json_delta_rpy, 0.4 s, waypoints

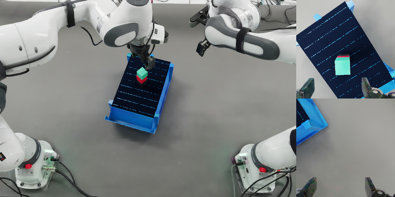R 437 -269 292, 0 -1 -100, 69 -72 0, 76. L 340 26 332, 2 1 -100, -73 -68 -2, 76. Camera -188 -18 1174, 40 1 -92, 2 -100 0

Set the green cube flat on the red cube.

{"right": {"position": {"x": -0.8, "y": -0.5, "z": 0.3}, "rotation": {"roll": -0.2, "pitch": -0.2, "yaw": -0.2}}, "left": {"position": {"x": -1.0, "y": -2.1, "z": 1.8}, "rotation": {"roll": -0.2, "pitch": 1.1, "yaw": -0.5}}}
